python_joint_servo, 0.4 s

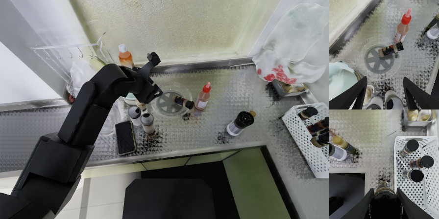R joints 54 68 -30 -103 -68 5 37, 381 -510 218, 51 6 -86, 13 -99 0, 35. L joints 18 -16 -22 101 34 -26 -71, 539 59 226, 41 -55 -73, -81 -59 0, 56. Torso joints 0. Base. Camera 218 25 639, 49 0 -87, 0 -100 0
right.servo_j([0.948, 1.183, -0.519, -1.805, -1.185, 0.085, 0.646])
right.gripper.move(0.035)
left.servo_j([0.316, -0.279, -0.378, 1.764, 0.586, -0.457, -1.233])
left.gripper.move(0.056)
torso.move(0.000)
base.move(0.000, 0.000, 0.000)

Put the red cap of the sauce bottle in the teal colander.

right.servo_j([0.973, 1.178, -0.570, -1.612, -1.204, 0.248, 0.591])
right.gripper.move(0.000)
left.servo_j([0.403, -0.199, -0.480, 1.665, 0.553, -0.446, -1.196])
